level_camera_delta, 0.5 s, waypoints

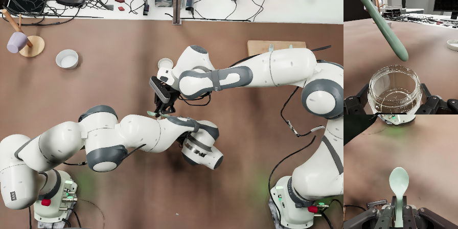R -58 1091 473, -46 80 -39, -53 10 84, 12. L -29 1231 487, -65 37 66, 71 1 70, 83. Camera 1277, 0 92 39, 100 0 0

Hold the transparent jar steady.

R502529489496476524488 L500500500500500500460
